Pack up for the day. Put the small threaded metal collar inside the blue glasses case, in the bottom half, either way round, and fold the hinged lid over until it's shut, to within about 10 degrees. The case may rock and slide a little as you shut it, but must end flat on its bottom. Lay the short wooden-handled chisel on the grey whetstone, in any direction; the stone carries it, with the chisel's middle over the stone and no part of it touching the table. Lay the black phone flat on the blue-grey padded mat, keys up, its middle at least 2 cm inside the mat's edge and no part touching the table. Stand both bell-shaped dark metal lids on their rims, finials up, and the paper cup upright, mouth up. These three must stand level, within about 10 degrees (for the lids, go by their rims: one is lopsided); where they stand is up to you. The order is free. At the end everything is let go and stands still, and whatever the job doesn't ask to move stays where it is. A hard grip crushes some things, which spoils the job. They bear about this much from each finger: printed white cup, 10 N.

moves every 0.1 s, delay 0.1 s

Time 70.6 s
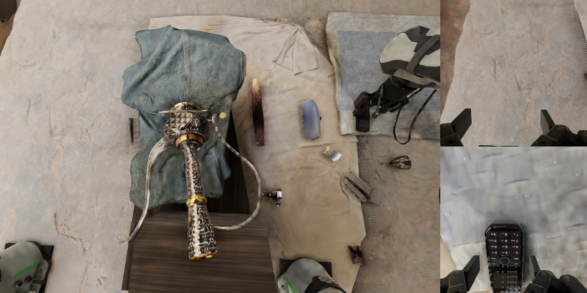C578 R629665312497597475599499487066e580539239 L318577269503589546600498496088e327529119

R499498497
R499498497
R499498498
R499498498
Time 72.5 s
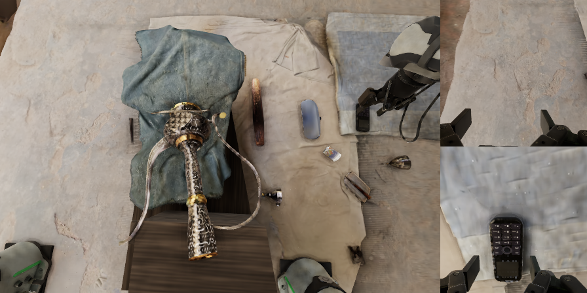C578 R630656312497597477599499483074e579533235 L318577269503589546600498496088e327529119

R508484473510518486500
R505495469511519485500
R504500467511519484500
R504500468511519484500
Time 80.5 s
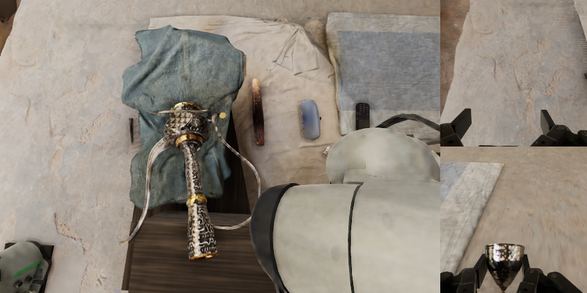C578 R657654270575566505505502400047e530544235 L318577269503589546600498496088e327529119

R493496491
R494496493
R495496495
R495497497
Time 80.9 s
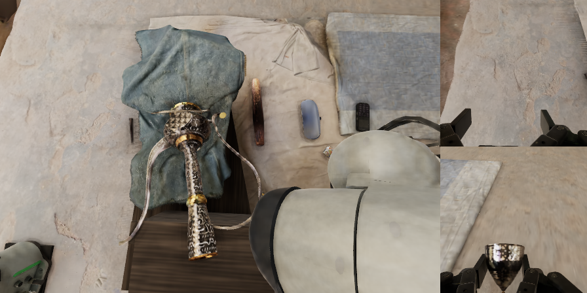C578 R656654268575566505506500400047e530542233 L318577269503589546600498496088e327529119

R497498499
hold
hold
hold
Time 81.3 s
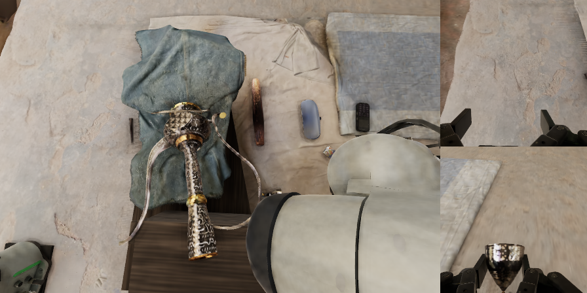C578 R655653267574567505507500400047e529541232 L318577269503589546600498496088e327529119

hold
R502501500
R502501500
R502501500
R502501500
R502501500
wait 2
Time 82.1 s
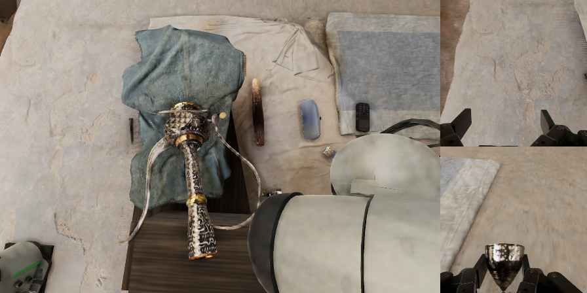C578 R655653267574567504506499400047e530541232 L318577269503589546600498496088e327529119

R500501502
R500501502
R500501503
R499501501500500504490
R499502500500499509490
R498503498499498516490
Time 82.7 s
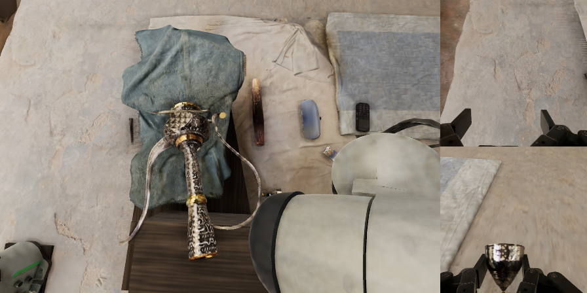C578 R656654267573568504507499400047e533538232 L318577269503589546600498496088e327529119

R497502497499497523490
R495501497499497528490
R493499499499497531490
R490497502500497532490
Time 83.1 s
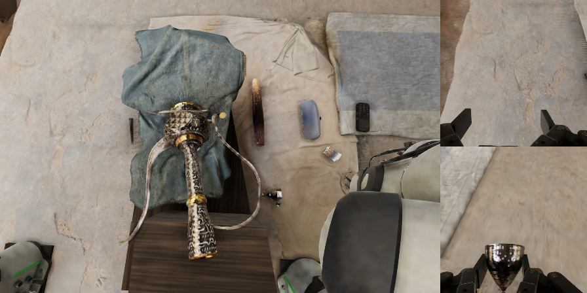C578 R657656263559581501510495401047e550525226 L318577269503589546600498496088e327529119

R488496505501496532490
R488495506501496531490
R490494506500495529490
R492494504499496528490
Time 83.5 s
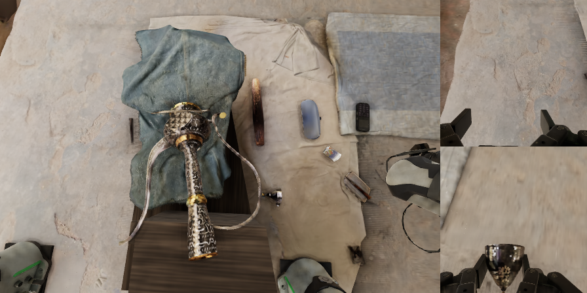C578 R655656261531595501514497401047e573512211 L318577269503589546600498496088e327529119

R491498503498496527490
R489503503497497527490
R487508503497497527490
R487510504496497528490
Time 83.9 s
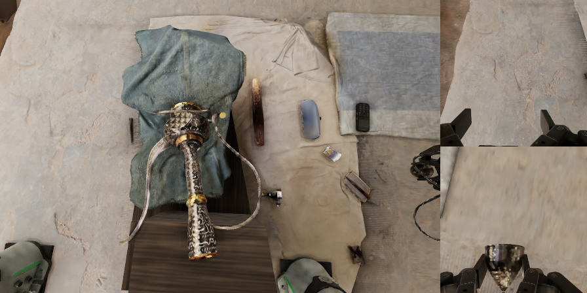C578 R655652259504600501519500402047e583509203 L318577269503589546600498496088e327529119

R488513504496497528490
R490515505496496528490
R491518506495496528490
R491520508495496529490
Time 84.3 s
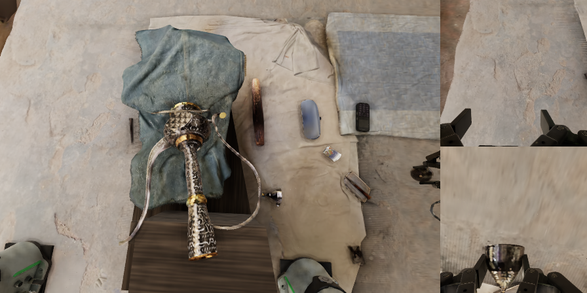C578 R654651255475597496523502403047e590513206 L318577269503589546600498496088e327529119

R491520510496497529490
R491520511496497529490
R491520511496497530490
R490519511497497530490
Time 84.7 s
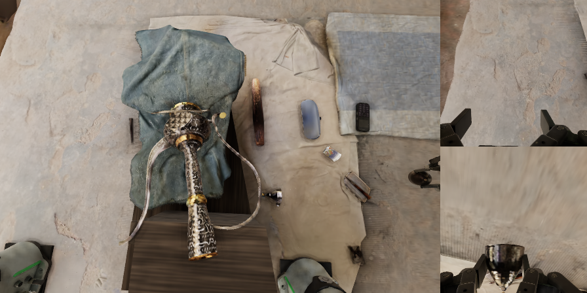C578 R653651252451586490526503403047e600522213 L318577269503589546600498496088e327529119

R490519512497497530490
R490518513498497530490
R490518513498497529490
R490524515499497525490
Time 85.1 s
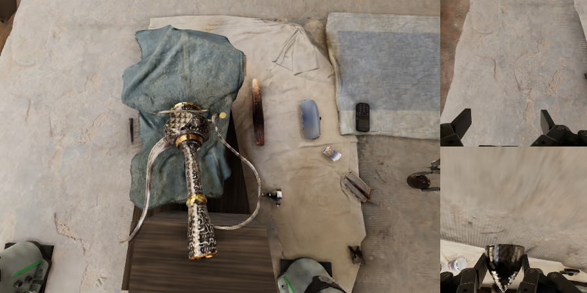C578 R653651250433573485527506404047e610533217 L318577269503589546600498496088e327529119

R490531516499498522490
R489529518500499516490
R487529519501499511490
R487526519502500508490
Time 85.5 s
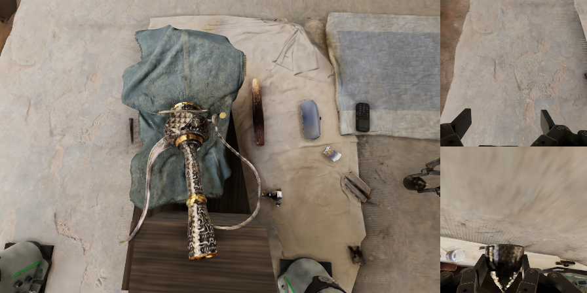C578 R654657249424563482529507404047e619544220 L318577269503589546600498496088e327529119

R485522519502500507490
R485519518502501507490
R486519517502501507490
R486520517502502506490
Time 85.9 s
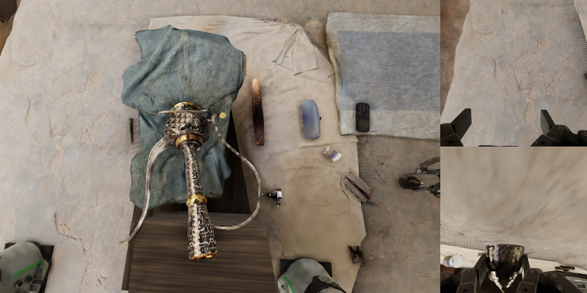C578 R654660250424563481530507405047e620548221 L318577269503589546600498496088e327529119

R486519517502502506490
R487519517502502506490
R489520518503502506490
R489518518503502506490
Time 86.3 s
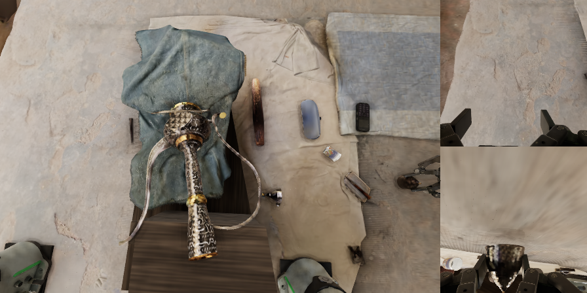C578 R655662250424562481530507405047e621549221 L318577269503589546600498496088e327529119

R488517517503501506490
R486515517502501506490
R485514517502501506490
R484513516502501506490
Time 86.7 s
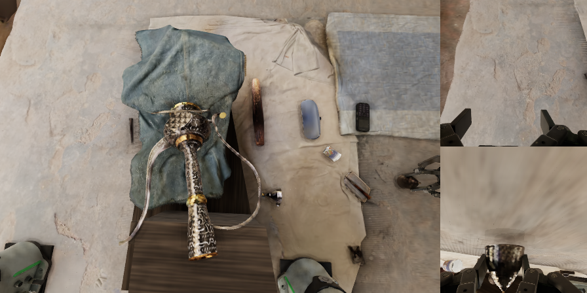C578 R656663250424563481530507405047e622551221 L318577269503589546600498496088e327529119

R484513516502502506528
R486512512501501506528
R491509507500501504528
R497505504500501502520
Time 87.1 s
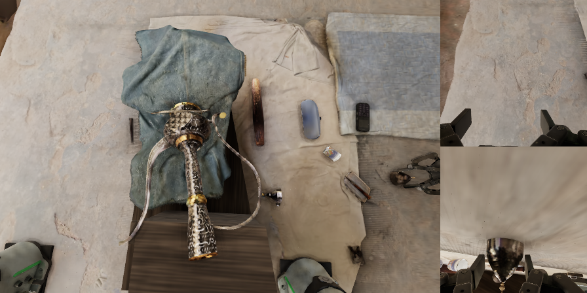C578 R651666254421559483528510405067e622554222 L318577269503589546600498496088e327529119

R500500502500501500507
R502497500
R501495500
R500496500
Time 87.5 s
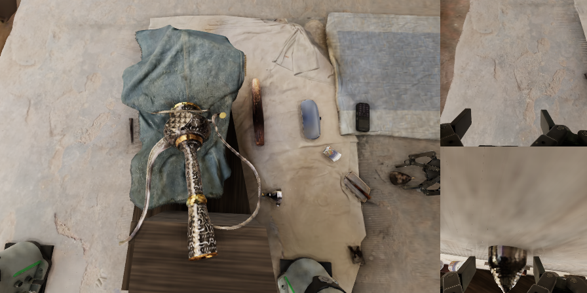C578 R652667255421559483528511405074e623556223 L318577269503589546600498496088e327529119

R498497499
R498497499
R497497499
R497497499
R497498499
R497499498
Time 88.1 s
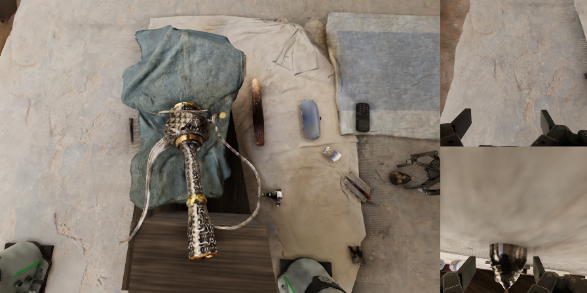C578 R652666255421559484528511405074e623555222 L318577269503589546600498496088e327529119

R496500498
R497501499
R498501499
hold
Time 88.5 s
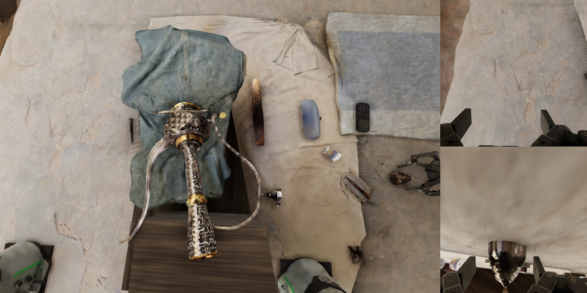C578 R651666254420558484527510404074e623555222 L318577269503589546600498496088e327529119

hold
R501502501
R501502501
R501502500
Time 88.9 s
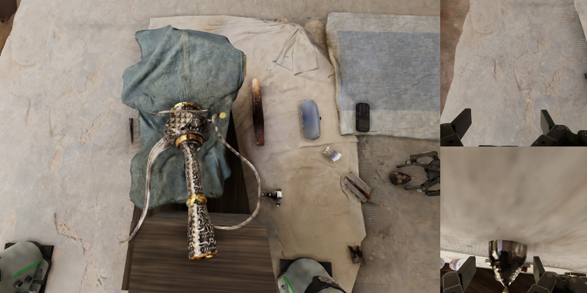C578 R651666254421558484527510404074e622554222 L318577269503589546600498496088e327529119

hold
hold
hold
hold
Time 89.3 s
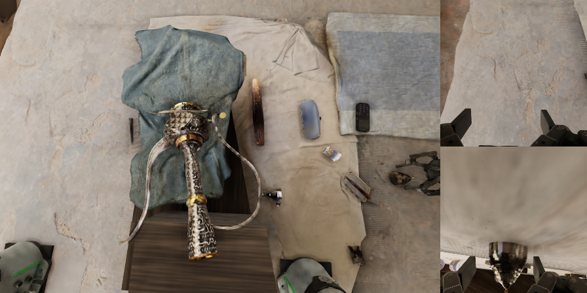C578 R651666255421559484527510404074e623554222 L318577269503589546600498496088e327529119

R511487502
R521475504
R529457505502497501462
R534444505504495501462
R515452499508489501463
R494464493512483500481
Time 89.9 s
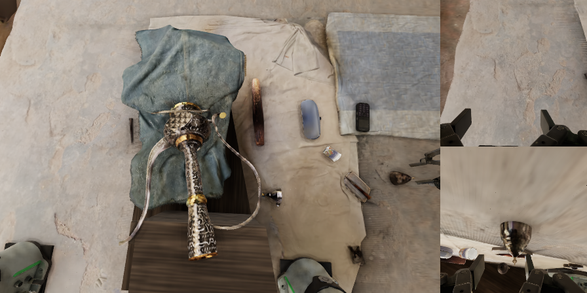C578 R658653258421560485529514405039e622551221 L318577269503589546600498496088e327529119

R473476490515479501500
R459482488516477502500
R453485487517476501500
R452484486517476501500
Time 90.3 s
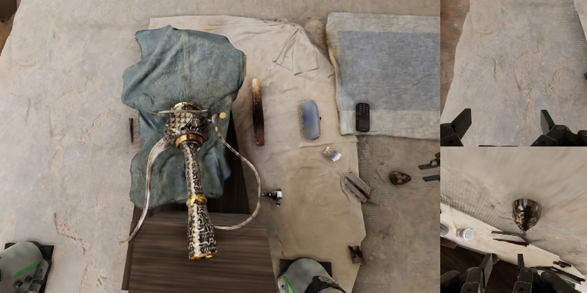C578 R650646257424562480546529416036e617542219 L318577269503589546600498496088e327529119

R454483485518477501500
R456481484518477500500
R459481484519478500500
R460482484519478500500
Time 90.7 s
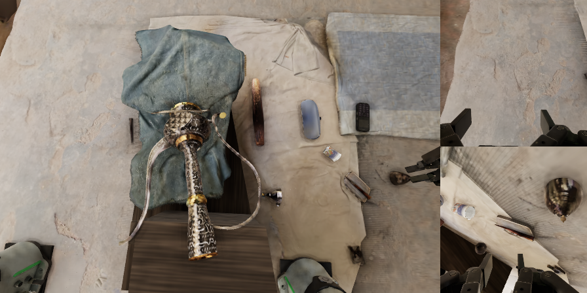C578 R636642255428565475562544435036e607529216 L318577269503589546600498496088e327529119

R460483485519477500500
R461484485519477500500
R461486486519477499500
R462487487519477499500
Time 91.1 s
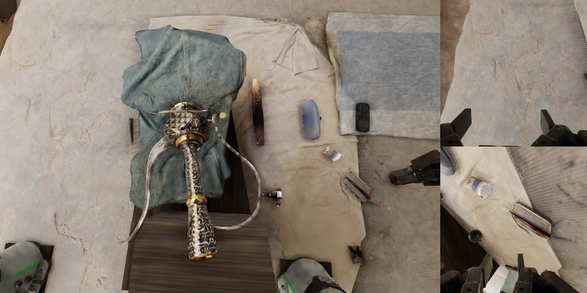C578 R623638253432569474572555458036e598518209 L318577269503589546600498496088e327529119

R462488487519477499500
R463489487519477499500
R464490488519477499500
R464492488519477499500
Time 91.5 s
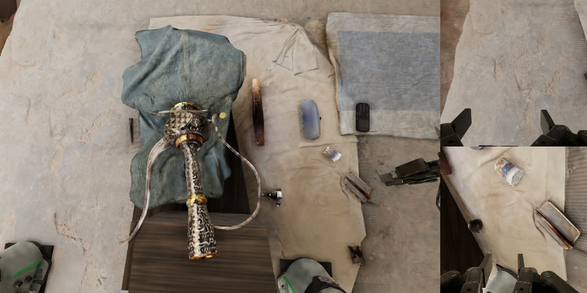C578 R609635250437573474578561485036e589510201 L318577269503589546600498496088e327529119

R464493489519477499500
R464495489519477498500
R464496491519477498500
R464497492520478499500
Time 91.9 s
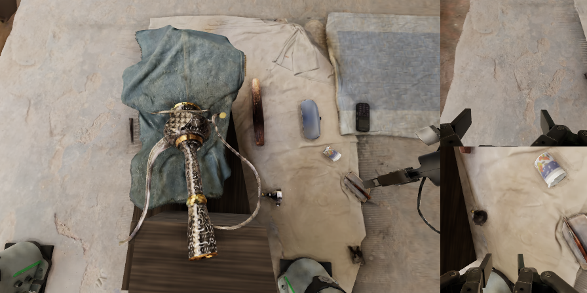C578 R597635247443578474578562513036e581505193 L318577269503589546600498496088e327529119

R464498494520478499500
R463499496520479500500
R462501498521479501500
R461502500521479501500
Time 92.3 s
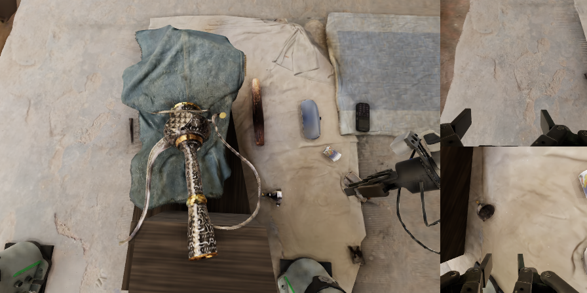C578 R585637244448582476572557541036e573502184 L318577269503589546600498496088e327529119

R461503500521479501500
R461504501521480501500
R461505501522480501500
R462505502522480502500
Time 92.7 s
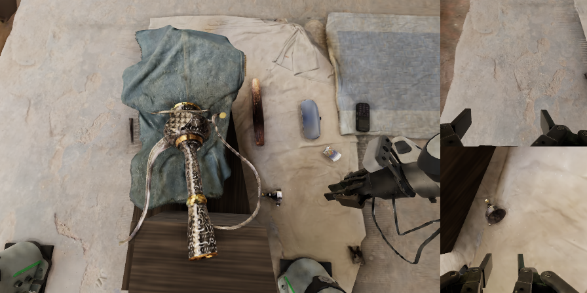C578 R572641242452586481560548564036e568501177 L318577269503589546600498496088e327529119

R462506502521479502500
R462506503521479501500
R462506504521479501500
R461506504521479501500
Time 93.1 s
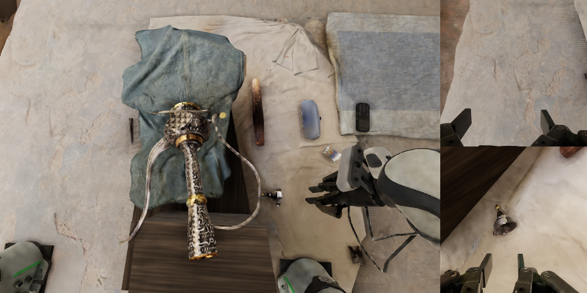C578 R560646240453588488544535583036e565501171 L318577269503589546600498496088e327529119

R460506504521479501500
R461505505521480501500
R471501506516484501500
R474500507514486501500e494501493
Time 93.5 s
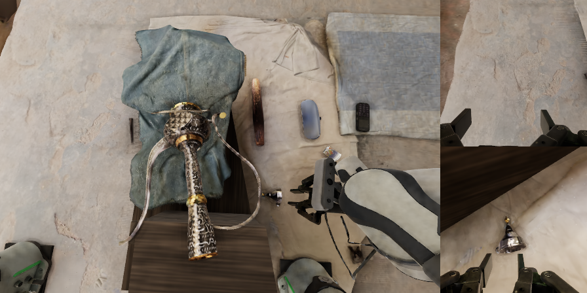C578 R549650238455589494526519594036e564501168 L318577269503589546600498496088e327529119

R476498510513488502500e494500496
R477498511512489502500
R479497511511490502500
R484496511508492502500
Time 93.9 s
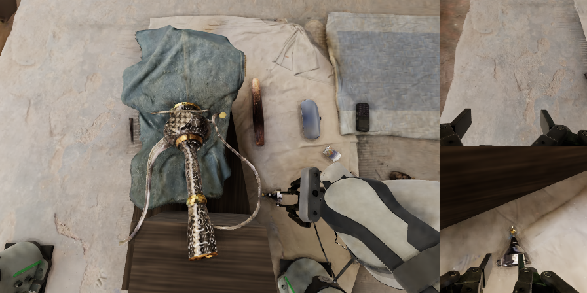C578 R544652237455589498517510598036e563501167 L318577269503589546600498496088e327529119

R485496511507493502500
R486497509506494502500
R485498509506494502500
R484499507506494501500
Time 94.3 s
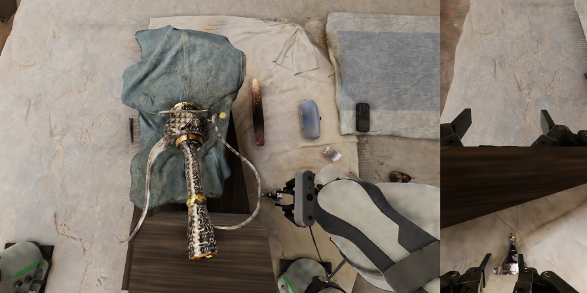C578 R541652238454589501512505599036e563501167 L318577269503589546600498496088e327529119

R484500506505494501500
R485501505505494501500
R488501503503495502500
R491500503502496502500
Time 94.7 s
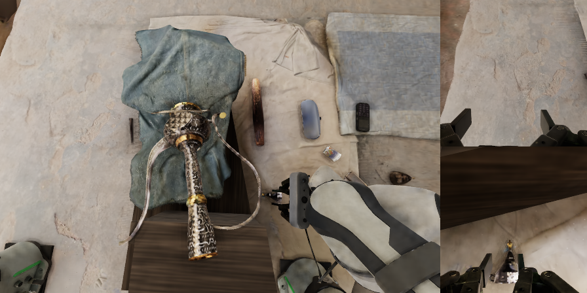C578 R538652238454589503508501600036e562501167 L318577269503589546600498496088e327529119

R493500503501497502500
R493500504
R493500504
R493500504
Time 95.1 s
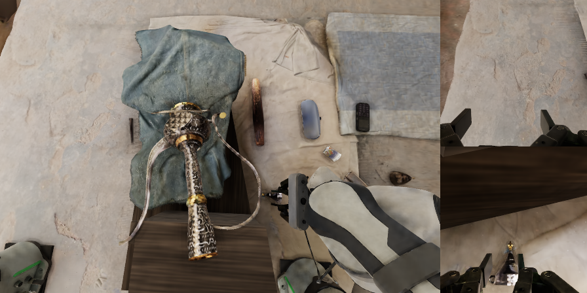C578 R538653238454589503507500600036e562501167 L318577269503589546600498496088e327529119

R494500505
R494499506
R495498507
R495497508
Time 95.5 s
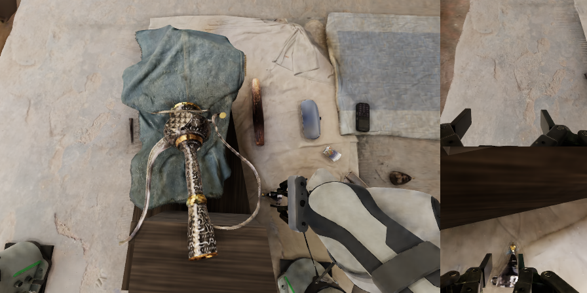C578 R537653237454589502505500600036e562501168 L318577269503589546600498496088e327529119

R496497508
R497498506
R499499503
hold
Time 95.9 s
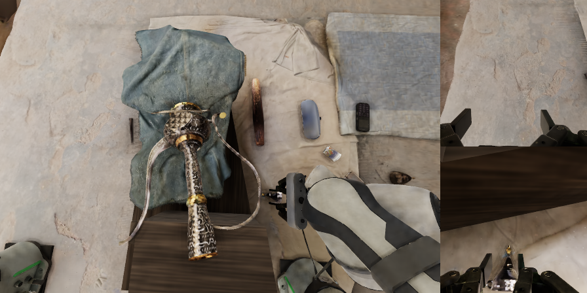C578 R536653239453588503505500600036e562501169 L318577269503589546600498496088e327529119

hold
hold
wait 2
R498511501500502500500
R496522502
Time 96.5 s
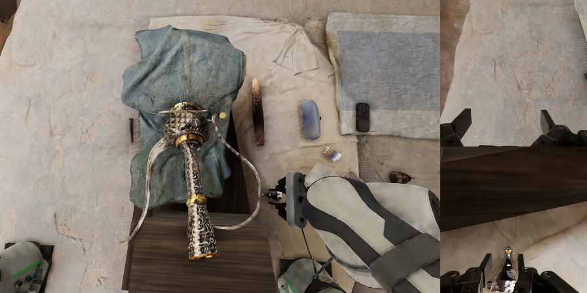C578 R536653240452587504507499600036e562501172 L318577269503589546600498496088e327529119

R495532501500502499500
R495539501
R496537501498500497500
R497533502498499497500
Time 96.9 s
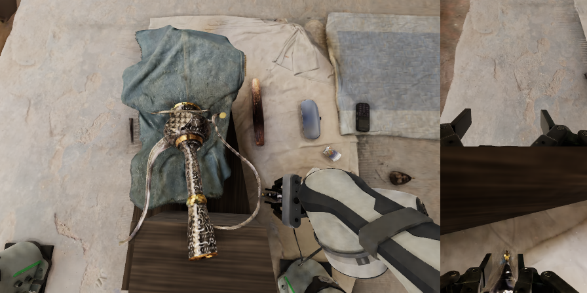C578 R534660239451587506509499600036e561501181 L318577269503589546600498496088e327529119

R498525502498499497500
R499518502499499497500
R500511502500499497500
R501505501501499497500
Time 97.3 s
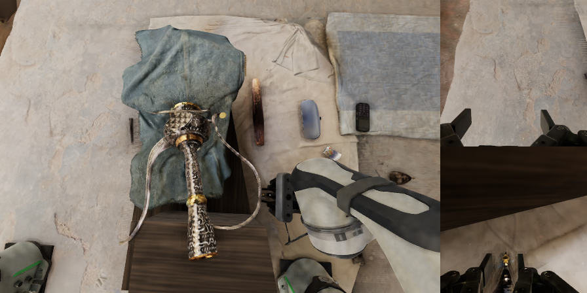C578 R532667240451587503509501600036e560503193 L318577269503589546600498496088e327529119

R502502501501499497500
R502501500501499497500
R503501500
R503501499
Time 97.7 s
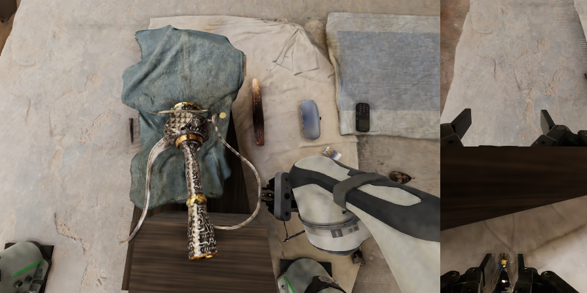C578 R533667240452587503508501600036e560504194 L318577269503589546600498496088e327529119

R502500499501500498468
R501500499500500499468
R501500499500500499469
R501500499500500500486
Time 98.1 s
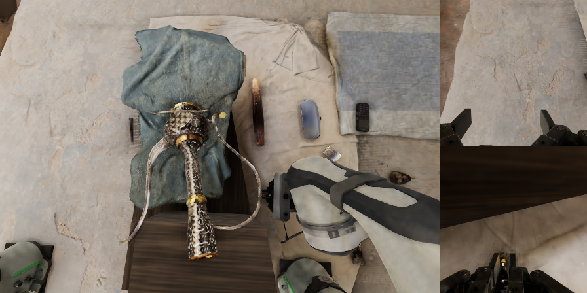C578 R533667240453588504508500600010e559504194 L318577269503589546600498496088e327529119

R501499499500500500494
R500499499500500500494
R500499499500500500494
R500499499
R500499499
R500499499
R500499499
R500488499500500500490
R500477499
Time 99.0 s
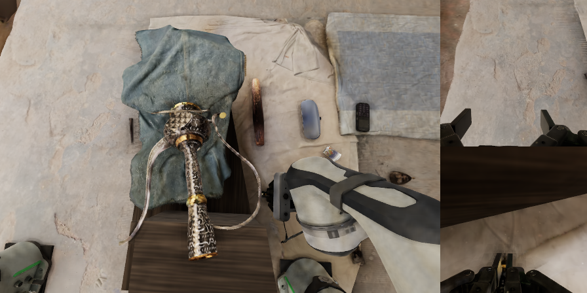C578 R533667240453588504508500600010e559503192 L318577269503589546600498496088e327529119

R500464498
R500452498
R500458496
R501468495
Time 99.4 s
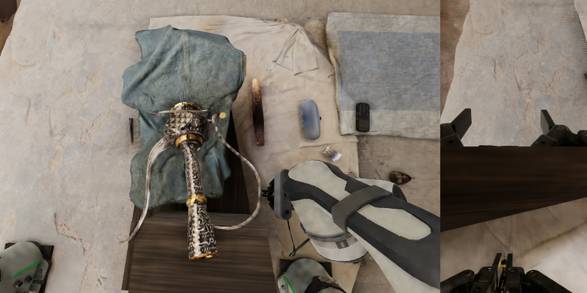C578 R532659242454589503507501600010e560502184 L318577269503589546600498496088e327529119

R503482493
R503491492
R502496494
R501497496
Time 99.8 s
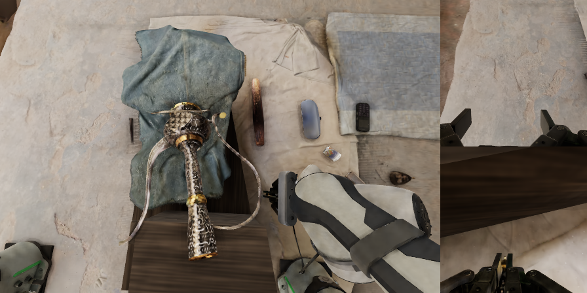C578 R533655240454589505508499600010e562501174 L318577269503589546600498496088e327529119

R501497499
R501496500
R501497501
R500497501
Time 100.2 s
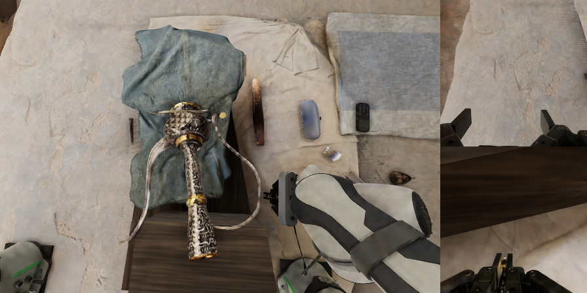C578 R533655240453588503508500600010e562501173 L318577269503589546600498496088e327529119

hold
hold
hold
hold
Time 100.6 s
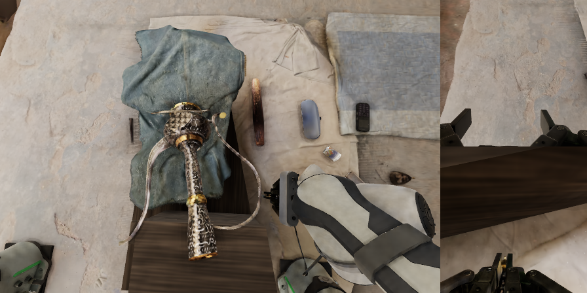C578 R533654240453588504508500600010e562501172 L318577269503589546600498496088e327529119

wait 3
R508500513500501502490
R516499525500503503490
R516499527500503503490
R523501534500504504490
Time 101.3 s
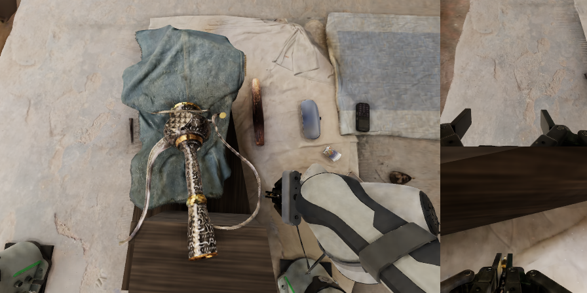C578 R536653243452588505509499600010e562501173 L318577269503589546600498496088e327529119

R529505536499504503490
R535509539499504503490
R528511532498503502490
R532515530498503502490
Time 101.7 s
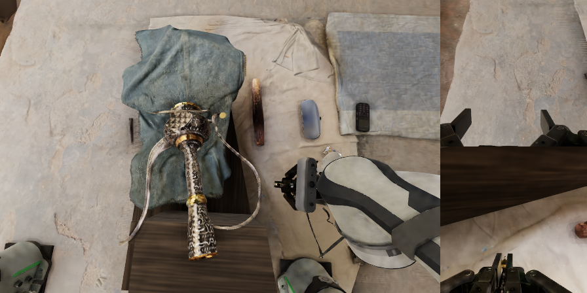C578 R544651251451587508515499599010e564501177 L318577269503589546600498496088e327529119

R536517528498502501490
R543517529499502500490
R535516524
R538516522499501500490
